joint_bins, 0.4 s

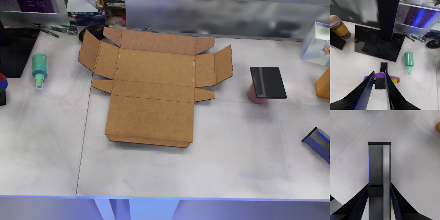R joints -42 131 108 -64 -26 -85, 385 -547 41, 30 30 -91, 69 -72 -1, 44. L joints 21 106 88 -23 1 -1, 492 487 168, 67 25 -70, 36 -93 1, 24. Camera -4 -1 857, 51 -3 -86, 6 -100 7

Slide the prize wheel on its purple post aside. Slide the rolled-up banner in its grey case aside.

128 128 128 128 128 128 0 127 127 128 128 129 129 1
